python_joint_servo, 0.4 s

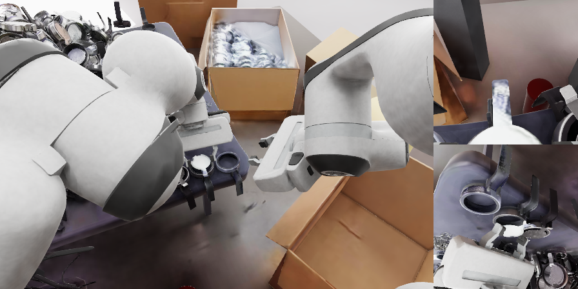R joints -52 -9 69 -153 111 135 84, 421 -116 185, 37 73 -57, -89 46 0, 44. L joints -51 52 36 -93 -49 91 -144, 486 30 57, -64 -19 -75, -26 97 -3, 56. Camera 32 -32 696, 62 2 -78, 2 -100 -1
right.servo_j([-0.907, -0.153, 1.201, -2.677, 1.931, 2.352, 1.459])
right.gripper.move(0.044)
left.servo_j([-0.882, 0.904, 0.629, -1.622, -0.851, 1.590, -2.514])
left.gripper.move(0.056)

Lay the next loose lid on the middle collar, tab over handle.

right.gripper.move(0.045)
left.servo_j([-0.879, 0.916, 0.621, -1.629, -0.868, 1.617, -2.519])
left.gripper.move(0.051)
